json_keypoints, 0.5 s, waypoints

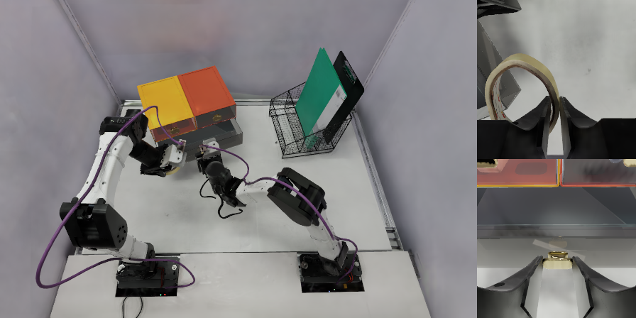R 385 122 133, 93 36 -9, 36 -93 0, 35. L 264 243 208, 0 -48 -88, -100 8 -4, 9. Camera -162 9 970, 53 -1 -85, -2 -100 0
{"right": {"points": [274.0, 79.1, 144.2, 375.4, 147.9, 132.7, 395.3, 96.7, 132.9]}, "left": {"points": [263.5, 300.4, 313.4, 249.2, 243.7, 207.6, 277.9, 241.4, 208.9]}}

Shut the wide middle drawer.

{"right": {"points": [215.9, 54.5, 144.8, 323.8, 106.6, 132.8, 331.0, 87.9, 133.0]}, "left": {"points": [307.5, 275.7, 310.5, 296.1, 228.1, 200.4, 316.1, 227.3, 200.5]}}
